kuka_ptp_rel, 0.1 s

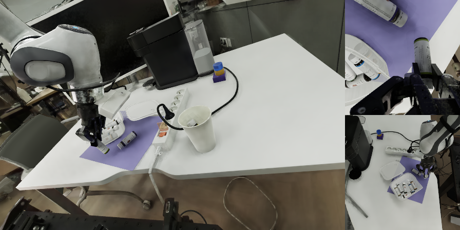R joints -3 13 2 -149 49 143 -141, 374 59 85, -12 46 -88, -99 -9 9, 22. Camera 38 -423 357, 76 40 -52, 22 -90 -38

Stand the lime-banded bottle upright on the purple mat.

PTP_REL {A1 -1.32, A2 1.30, A3 -0.03, A4 0.58, A5 2.52, A6 -2.16, A7 -3.21}
GRIP(0.0)
